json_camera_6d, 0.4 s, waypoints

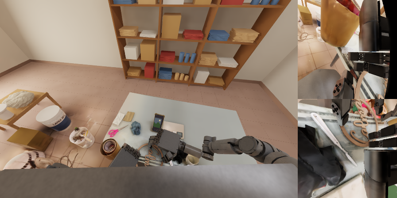R 78 375 714, -10 78 62, 36 61 -71, 91, tips -105 -30 155, -156 -123 150, -136 -146 147, -51 -80 43, -34 -101 43. L -136 412 703, -31 37 88, -9 -93 36, 13, tips -108 64 135, -106 84 126, -75 91 130, -47 84 41, -28 103 41. Base. Camera 808, -1 -68 -74
{"right": {"position": [0.078, 0.375, 0.714], "rotation": [0.928, -0.151, 0.340, 0.358, 0.609, -0.707], "gripper": 0.091, "thumb": [-0.105, -0.030, 0.155], "index": [-0.156, -0.123, 0.150], "middle": [-0.136, -0.146, 0.147], "ring": [-0.051, -0.080, 0.043], "little": [-0.034, -0.101, 0.043]}, "left": {"position": [-0.136, 0.412, 0.703], "rotation": [-0.946, -0.030, -0.321, -0.092, -0.930, 0.357], "gripper": 0.013, "thumb": [-0.108, 0.064, 0.135], "index": [-0.106, 0.084, 0.126], "middle": [-0.075, 0.091, 0.130], "ring": [-0.047, 0.084, 0.041], "little": [-0.028, 0.103, 0.041]}, "base": [0.000, 0.000, 0.000]}

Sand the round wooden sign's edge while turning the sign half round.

{"right": {"position": [0.078, 0.379, 0.718], "rotation": [0.925, -0.157, 0.345, 0.366, 0.607, -0.705], "gripper": 0.089, "thumb": [-0.106, -0.031, 0.155], "index": [-0.155, -0.123, 0.152], "middle": [-0.137, -0.147, 0.146], "ring": [-0.052, -0.080, 0.041], "little": [-0.035, -0.101, 0.042]}, "left": {"position": [-0.140, 0.413, 0.707], "rotation": [-0.946, -0.032, -0.322, -0.092, -0.927, 0.364], "gripper": 0.011, "thumb": [-0.109, 0.064, 0.135], "index": [-0.106, 0.084, 0.126], "middle": [-0.075, 0.091, 0.130], "ring": [-0.047, 0.084, 0.039], "little": [-0.029, 0.104, 0.039]}, "base": [0.000, 0.000, 0.000]}
